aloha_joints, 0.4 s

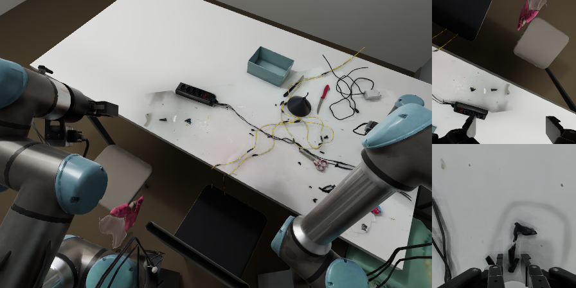R joints 47 -63 107 -134 -104 87, 466 -642 24, -16 -18 -97, 76 -65 -1, 26. L joints 72 -126 112 -104 -82 -16, 378 355 427, 48 -1 -88, 1 100 -1, 88. Camera 0 49 952, 49 -1 -87, 1 -100 2
[1.253, -2.194, 1.951, -1.807, -1.436, -0.279, 1.00, 0.826, -1.108, 1.875, -2.339, -1.813, 1.525, 0.29]

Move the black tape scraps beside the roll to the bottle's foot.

[1.253, -2.194, 1.951, -1.807, -1.436, -0.279, 1.00, 0.891, -1.234, 1.840, -2.167, -1.806, 1.604, 0.29]
